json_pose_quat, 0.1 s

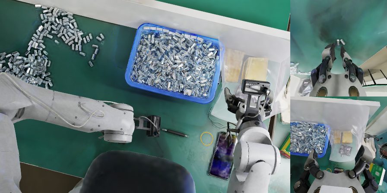R 464 -247 213, 83 11 -54, 13 -99 0, 121. L 269 90 32, 1 0 -100, -98 -19 0, 13. Camera 183 -5 1266, 18 4 -98, 24 -97 0
{"right": {"position": [0.464, -0.247, 0.213], "rotation": [0.031, -0.877, -0.059, -0.476], "gripper": 0.121}, "left": {"position": [0.269, 0.090, 0.032], "rotation": [0.000, -0.772, 0.636, -0.003], "gripper": 0.013}}

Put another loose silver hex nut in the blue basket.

{"left": {"position": [0.269, 0.090, 0.029], "rotation": [0.000, -0.772, 0.635, -0.002], "gripper": 0.012}}
